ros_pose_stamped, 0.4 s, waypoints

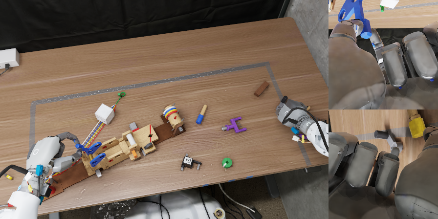R 476 -509 57, 32 -65 -69, -92 -40 -5, 45, tips -66 -135 234, -63 -193 235, -30 -145 134, -9 -147 131, 10 -154 122. L 440 276 220, 26 -55 -80, 95 30 10, 12, tips -57 157 220, -57 179 222, -30 153 127, -9 155 123, 10 161 115. Camera 47 80 1131, 46 -9 -88, -19 -98 0
right_pose: {position: {x: 0.4759, y: -0.5086, z: 0.0566}, orientation: {x: 0.763, y: -0.511, z: 0.342, w: 0.199}}
right_gripper: {position: 0.0454}
right_thumb: {thumb_x: -0.0664, thumb_y: -0.1353, thumb_z: 0.2338}
right_index: {index_x: -0.0634, index_y: -0.1926, index_z: 0.2346}
right_middle: {middle_x: -0.0300, middle_y: -0.1446, middle_z: 0.1342}
right_ring: {ring_x: -0.0089, ring_y: -0.1468, ring_z: 0.1305}
right_little: {little_x: 0.0100, little_y: -0.1535, little_z: 0.1224}
left_pose: {position: {x: 0.4404, y: 0.2756, z: 0.2196}, orientation: {x: 0.575, y: 0.753, z: -0.148, w: 0.284}}
left_gripper: {position: 0.0116}
left_thumb: {thumb_x: -0.0566, thumb_y: 0.1573, thumb_z: 0.2203}
left_index: {index_x: -0.0569, index_y: 0.1786, index_z: 0.2222}
left_middle: {middle_x: -0.0298, middle_y: 0.1529, middle_z: 0.1271}
left_ring: {ring_x: -0.0090, ring_y: 0.1548, ring_z: 0.1233}
left_little: {little_x: 0.0104, little_y: 0.1605, little_z: 0.1151}

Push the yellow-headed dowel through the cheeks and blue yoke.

right_pose: {position: {x: 0.4796, y: -0.5140, z: 0.0454}, orientation: {x: 0.763, y: -0.508, z: 0.345, w: 0.204}}
right_gripper: {position: 0.0443}
right_middle: {middle_x: -0.0299, middle_y: -0.1445, middle_z: 0.1342}
right_ring: {ring_x: -0.0090, ring_y: -0.1468, ring_z: 0.1305}
left_pose: {position: {x: 0.4313, y: 0.2863, z: 0.2211}, orientation: {x: 0.551, y: 0.761, z: -0.161, w: 0.303}}
left_gripper: {position: 0.0000}
left_ring: {ring_x: -0.0090, ring_y: 0.1547, ring_z: 0.1235}
